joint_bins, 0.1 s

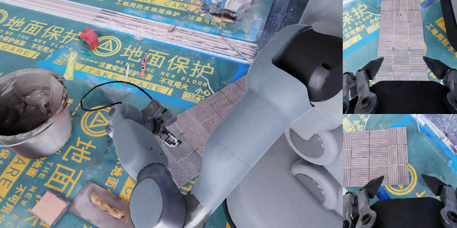R joints -114 70 29 118 24 -38 11, 181 -266 113, 42 0 -91, 0 -100 0, 101. L joints 77 -32 -18 -92 0 -6 65, 280 278 169, 0 -57 -82, -100 0 0, 101. Camera -135 568 1054, 46 -31 -83, -56 -83 0

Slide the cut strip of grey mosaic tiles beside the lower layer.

120 126 134 137 130 133 127 255 128 128 128 128 128 128 128 255
